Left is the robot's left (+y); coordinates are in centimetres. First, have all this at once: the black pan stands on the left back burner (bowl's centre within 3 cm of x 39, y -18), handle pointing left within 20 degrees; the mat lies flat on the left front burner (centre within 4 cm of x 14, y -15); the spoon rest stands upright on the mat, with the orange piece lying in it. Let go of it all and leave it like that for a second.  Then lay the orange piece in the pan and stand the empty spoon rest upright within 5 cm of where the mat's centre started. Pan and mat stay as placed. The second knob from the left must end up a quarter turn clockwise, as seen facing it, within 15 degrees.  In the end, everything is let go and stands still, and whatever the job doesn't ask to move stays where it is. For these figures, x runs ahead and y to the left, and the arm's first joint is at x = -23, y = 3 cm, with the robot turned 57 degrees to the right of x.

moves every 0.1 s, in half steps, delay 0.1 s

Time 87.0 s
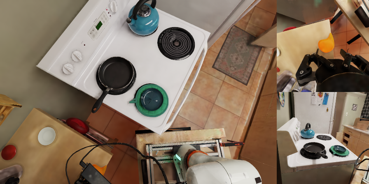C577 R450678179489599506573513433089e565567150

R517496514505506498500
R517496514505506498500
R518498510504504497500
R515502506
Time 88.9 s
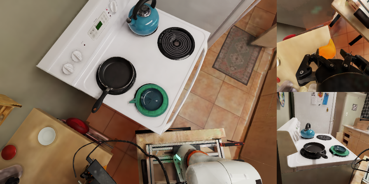C577 R453685184493599512567513427089e562570148

R472518494496502507500
R472518494496500507500
R473514494498500508500
R474508493499500506500
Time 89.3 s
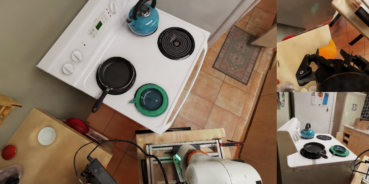C577 R453688184494599512566513426089e560570148

R476504494497500505500
R477504492497500505500
R475504491497500505500
R475504491496498507500
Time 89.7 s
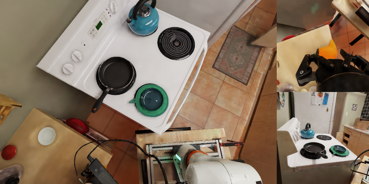C577 R453688184493599512566513426089e560571148

R479502493497498505500
R486500497
R491500500
R496500500
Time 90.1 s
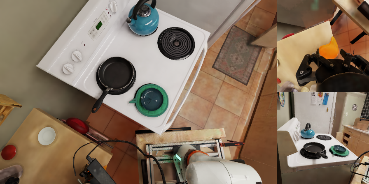C577 R450689183491599511565514425089e559571148

hold
hold
hold
R507500495500500500492
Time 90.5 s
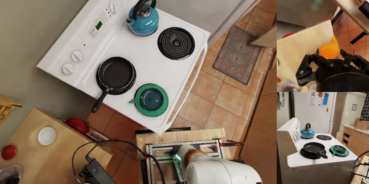C577 R449689183491599510566514426089e558571148

R510500490500500500492
R510500490500500500494
R512500491
R511500492500500500483
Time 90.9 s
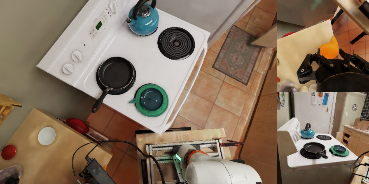C577 R450689183491599510566514427080e558571148

R512500495500502500483
R511500497500502500486
R511500497500502500488
R513500498500502500488
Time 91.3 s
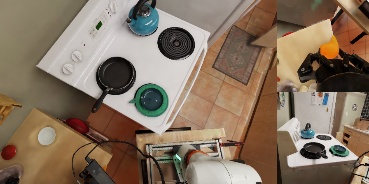C577 R449688182491599510567514427075e559571147

R512500500500502500488
R511500501
R506500501
R504500502
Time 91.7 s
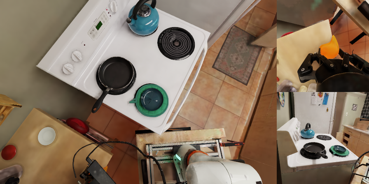C577 R451688181491599510567514427075e560571147

hold
R499488502
R499476502
R500464500
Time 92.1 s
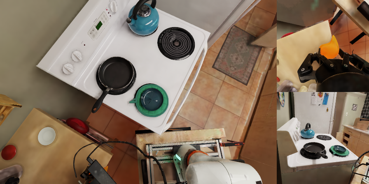C577 R451688182490599510566514426075e560571147

R501458498
R505468496
R506482497
R507492499501500494490
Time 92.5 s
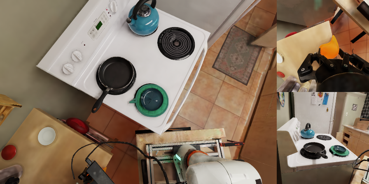C577 R450683182488599510565516426075e563570147

R507496499502500492490
R509496500502498492490
R507496499501498494490
R503494499
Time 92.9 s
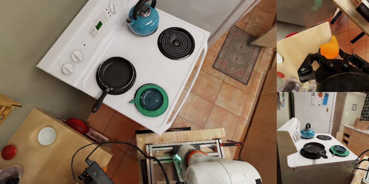C577 R451683182489599511566515426075e563570147

R499494497
R497494496
R496496495
R496498495
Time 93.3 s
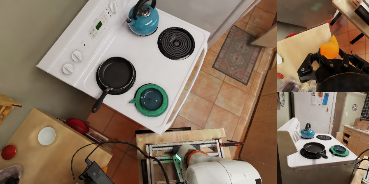C577 R451683182490599511566515426075e563570147

R497498496
hold
hold
hold
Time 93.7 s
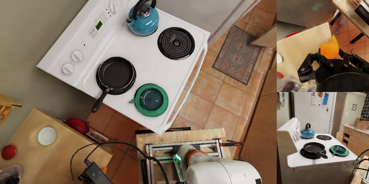C577 R451682182490599511566515426075e563570147

hold
hold
hold
hold
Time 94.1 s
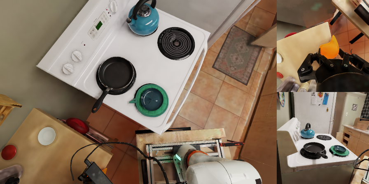C577 R451682181490599510566514426075e563569148

R507478513
R516454525500502500490
R531444542500508500490
R546448553500512500490
R558460561500514500490
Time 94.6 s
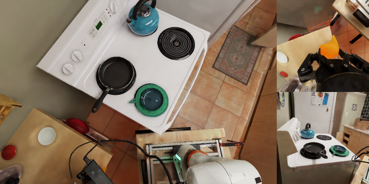C577 R452676186491599511564514425075e566568149

R549480543500510500490
R554494548500512500490
R557502554503514499490
R565504568503518499490
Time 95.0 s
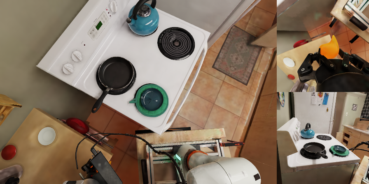C577 R458671195492599510559513420075e570566150

R555504558504516500490
R555502562504516500490
R558500564506518501490e529508484
R565498572506520501490
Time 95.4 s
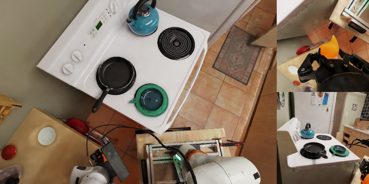C577 R465672204494599509552511415075e572565151

R556498560508516502490
R558498561508516502490
R558498564508518502490
R564496574508520502490
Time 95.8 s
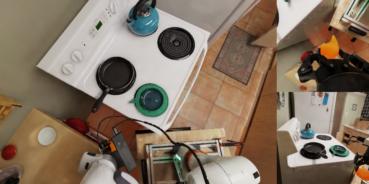C577 R473672214495599509543511411075e574565152

R555496562508516502490
R557496563508516502490
R559496567506516501490
R565496577507518499490
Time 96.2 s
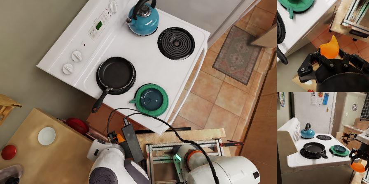C577 R480671223495599510534511407075e574565151

R555496567507514499490
R555496569507516499490
R558494573507516499490
R565494581507518499490e496506491
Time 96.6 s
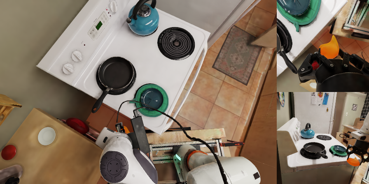C577 R487671232497599510525511404075e574565152

R555494567507514499490e499506490
R556496568506514501490
R555498569506514501490
R562498578506518501490
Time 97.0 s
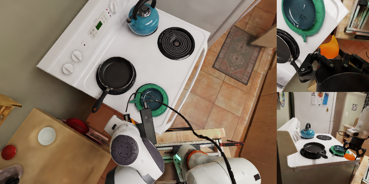C577 R494671242498599511516511402075e572564153

R552498567506514501490
R551498569506514501490
R554498573506512501490
R558500582506514501490
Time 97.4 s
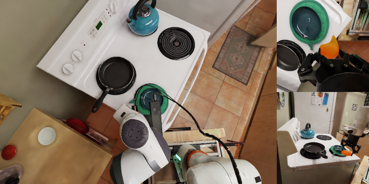C577 R502670252500599511505511401075e569564154

R547502567506510501490
R547502572506510501490
R548502574506512501490
R551502578506512501490
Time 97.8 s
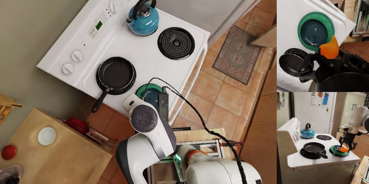C577 R510670261502599512496512401075e565563157

R540502568505510503490
R532506561505506503490
R525506555505502503490
R520506550505500503490
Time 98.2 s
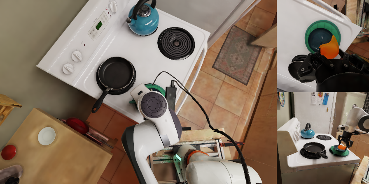C577 R517671270503599512487512402075e562562161

R516506545
R513506539504498502490
R508504532
R504504530505496503490
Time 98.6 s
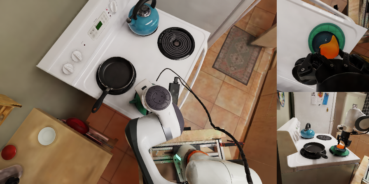C577 R520672275503599512484512402075e560560165

R503506527505494503490
R505506528506494501490
R507508529506494501490
R506508526506494501490e500492521
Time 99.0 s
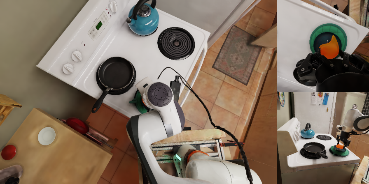C577 R522673277503599511483512402075e560559168

R502506522506492501490
R499504518506492501490
R499500515505494503490
R498498512505494503490
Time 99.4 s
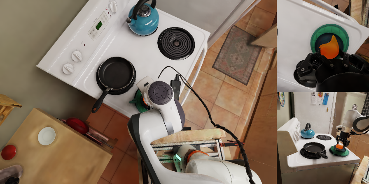C577 R522674278503599511484512402075e560559170

R498496512506494501490
R498496512506494501490
R499498511504494500490
R500500504
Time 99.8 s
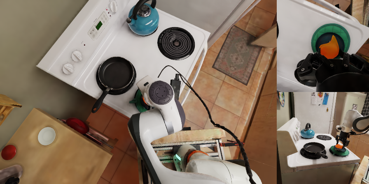C577 R522674279503599513485513402075e560558170

hold
hold
hold
R503502499
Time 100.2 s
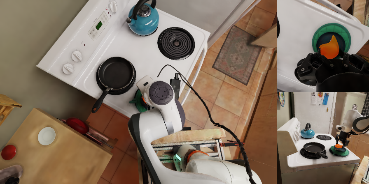C577 R522673280502599514486514402075e560558170

R503502499
R503502499
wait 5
R500520500
R498538499
R498546499
R496544498
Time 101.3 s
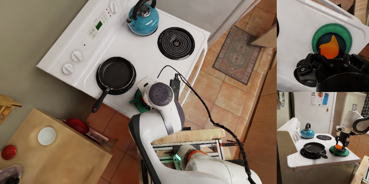C577 R522676280503599515487515402075e560558172

R496528500
R496516500
R496506500
R496502500
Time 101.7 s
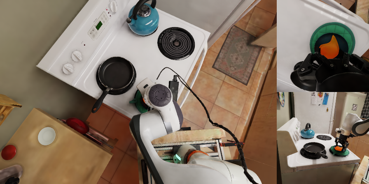C577 R522681280502599514487514402075e559557175

R496502500499504502514
R496502500499504502514
R496500500499504502513
R496500500500504500505
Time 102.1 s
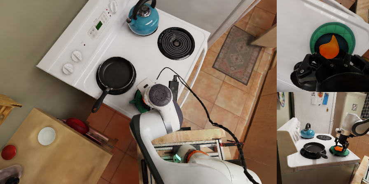C577 R522681280502599514487514402086e559557176

R496500500
R496498500
hold
hold
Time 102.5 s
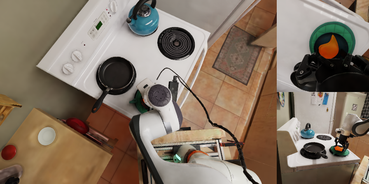C577 R522681279502599514486514402089e559557176

hold
hold
hold
R501484498
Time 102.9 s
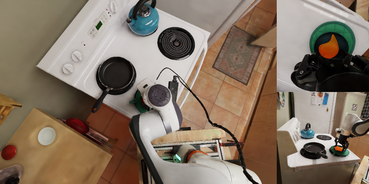C577 R522681280502599514485514402089e559557176

R500470496
R503456495495508502500
R508446490488516500500
R508450490485522503500
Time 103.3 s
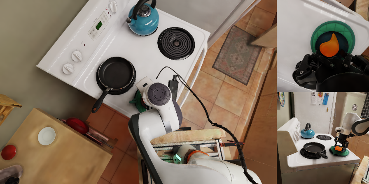C577 R521678280502599513484514402089e559557175

R508456490482526504500
R509468491484522505500
R508476493485520503500
R505484491489512503500
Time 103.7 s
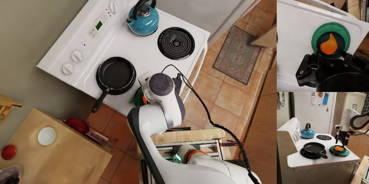C577 R522673281502600507472507404089e559558174

R501490489492508502500
R501492487492504502500
R501494487492502502500
R501494487492502502500
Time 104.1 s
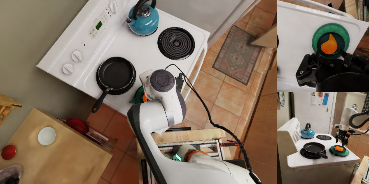C577 R522672281502600506469506405089e559558175

R501494489495500502500
R500494491
R499496493
R497498494
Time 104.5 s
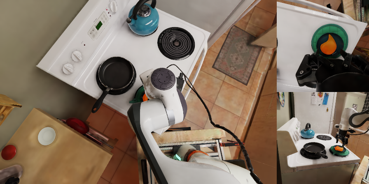C577 R523671280502600503468504405089e559557175

R497500494
R496500495
hold
hold
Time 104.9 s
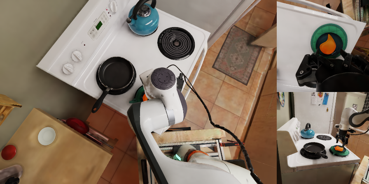C577 R522671280501600503468503405089e559557175

hold
R504500500
R504500500
R504500500
R504500500
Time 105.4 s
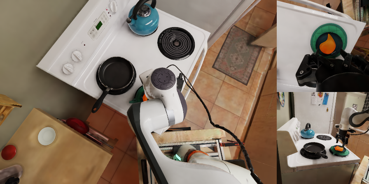C577 R522671279501600503468503405089e559557174

R503502499
R503502499
R504502497
R503502499
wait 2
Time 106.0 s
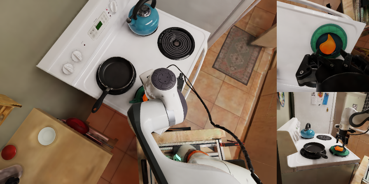C577 R522671279501600503469503405089e559558174

hold
hold
hold
hold
